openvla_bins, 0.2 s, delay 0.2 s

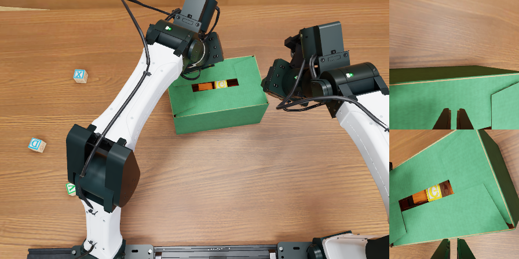R 161 -101 722, -38 -12 92, 86 31 40, 4. L 34 -175 792, 30 -10 95, 92 -23 -32, 4. Camera 882, -1 -33 -94

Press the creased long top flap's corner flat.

137 134 130 132 132 118 60 116 137 124 131 127 134 51
